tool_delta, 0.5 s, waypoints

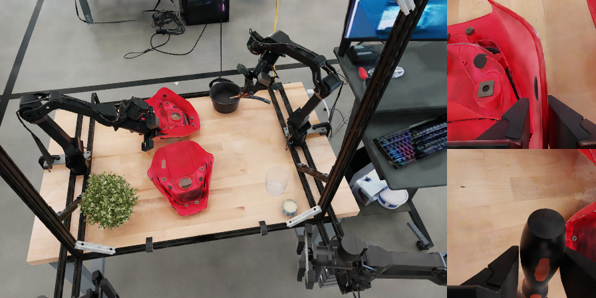R 96 942 1029, -49 80 -35, -85 -52 1, 23. L -255 1068 924, 65 70 28, 8 30 -95, 7. Camera 1172, 0 79 62, 100 0 0

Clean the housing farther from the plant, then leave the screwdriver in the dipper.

R442502489499497488477 L500500500500500500493
